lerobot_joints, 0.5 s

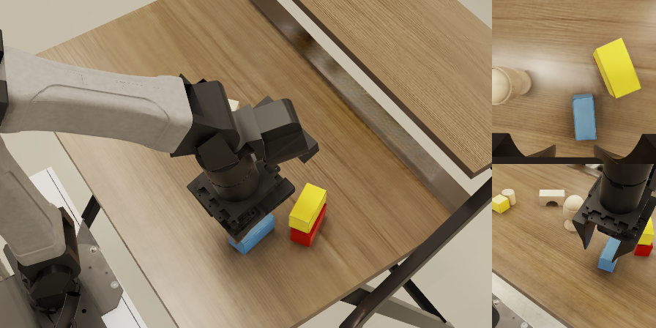R joints -19 81 52 -47 -10 -24, 231 -66 54, 27 9 -96, 12 -99 -6, 50. Camera -8 -486 900, 31 47 -82, 84 -55 0
{"j1.pos": -18.6, "j2.pos": 81.3, "j3.pos": 51.9, "j4.pos": -47.4, "j5.pos": -9.7, "j6.pos": -24.0, "grip.pos": 68}

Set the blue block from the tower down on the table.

{"j1.pos": -18.7, "j2.pos": 82.6, "j3.pos": 55.6, "j4.pos": -46.4, "j5.pos": -9.8, "j6.pos": -29.3, "grip.pos": 76}
